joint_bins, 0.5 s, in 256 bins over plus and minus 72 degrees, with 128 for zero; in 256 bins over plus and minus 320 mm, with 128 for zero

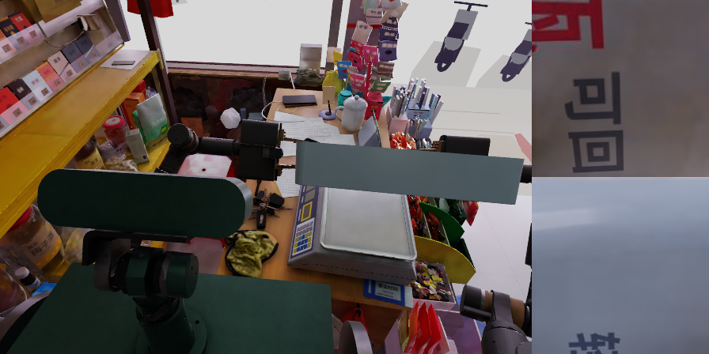R joints 155 -66 92 67 109 -98 -105, 519 -375 286, 6 100 0, -59 3 -80, 52. L joints 20 120 -81 -57 -70 70 106, 529 -124 287, -6 -100 0, -59 4 -81, 52. Base. Camera -81 -110 772, 73 9 -68, 11 -99 -2

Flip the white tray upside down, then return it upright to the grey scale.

121 132 126 133 134 130 147 37 135 130 130 122 132 128 106 39 128 128 128
